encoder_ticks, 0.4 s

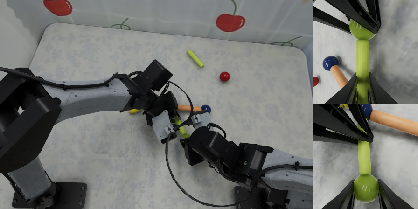R joints 63 70 20 -3 13 39, 162 -82 38, 47 41 -78, 39 -89 -23, 34. L joints -46 110 62 -17 29 108, 228 -48 39, -8 -61 -79, -35 76 -55, 16. Camera -11 2 696, 40 2 -92, 2 -100 -1
2761,2849,2279,2011,2200,2491,34,1521,3299,2758,1860,2376,3276,16

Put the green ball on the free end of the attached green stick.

2765,2850,2279,2007,2204,2490,62,1521,3298,2757,1860,2368,3273,0
